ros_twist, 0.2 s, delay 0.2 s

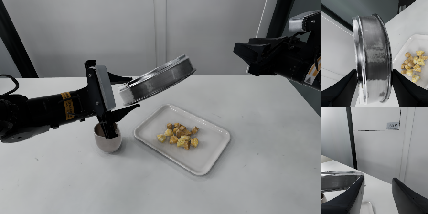R 422 -211 299, 80 61 -1, 61 -79 -5, 40. L 373 49 211, 63 -74 -24, -60 -26 -76, 54. Camera -1 -31 488, 76 2 -65, 1 -100 -2

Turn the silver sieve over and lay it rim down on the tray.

right_twist: {linear: {x: -0.025, y: -0.053, z: 0.002}, angular: {x: -0.06, y: 0.00, z: -0.15}}
right_gripper: {position: 0.040}
left_twist: {linear: {x: -0.004, y: -0.040, z: -0.060}, angular: {x: 0.42, y: -0.19, z: 0.00}}
left_gripper: {position: 0.015}
